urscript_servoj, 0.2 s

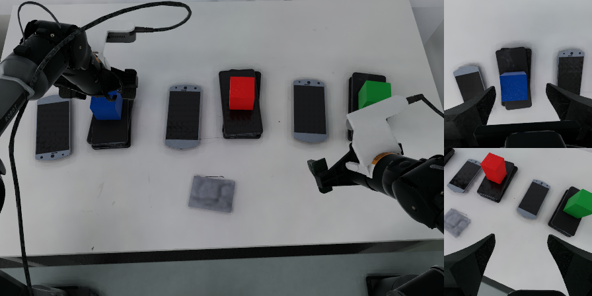R joints 25 61 -30 -6 31 7, 229 -199 115, 52 20 -83, 37 -93 1, 93. L joints -12 101 -73 -2 52 -9, 380 219 95, 22 -1 -97, -3 -100 0, 91. Camera -13 11 728, 40 -2 -92, -2 -100 1
servoj([0.4332, 1.0647, -0.5223, -0.1086, 0.5394, 0.1166]) # right
rq_move(3) # right
servoj([-0.2131, 1.7604, -1.2786, -0.0266, 0.9062, -0.1520]) # left
rq_move(8) # left

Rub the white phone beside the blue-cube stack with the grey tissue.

rq_move(0) # right
servoj([-0.3252, 1.6818, -1.2535, -0.0029, 0.9808, -0.2586]) # left
rq_move(1) # left
